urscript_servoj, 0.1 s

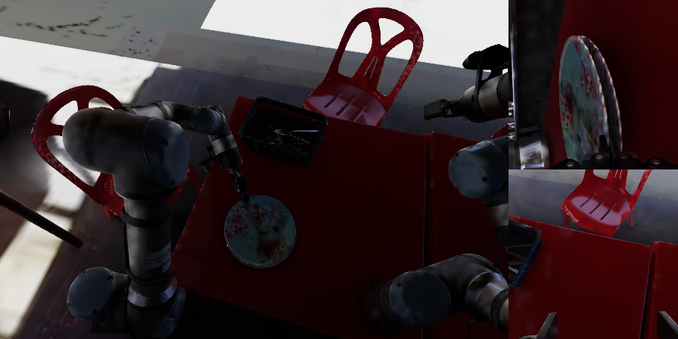R joints -72 -54 -113 -77 81 17, 378 -447 412, 46 -2 -89, -2 -100 1, 87. L joints -102 -124 -100 -102 58 -110, 323 37 43, -80 -38 -47, 42 20 -88, 4. Camera -103 -2 997, 49 1 -87, 1 -100 0
servoj([-1.2591, -0.9471, -1.9680, -1.3408, 1.4143, 0.2890]) # right
rq_move(1) # right
servoj([-1.7744, -2.1667, -1.7440, -1.7866, 1.0093, -1.9185]) # left
rq_move(242) # left

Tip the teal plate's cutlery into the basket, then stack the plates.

servoj([-1.8140, -2.0467, -1.8473, -1.5866, 1.0539, -2.0519]) # left
rq_move(185) # left
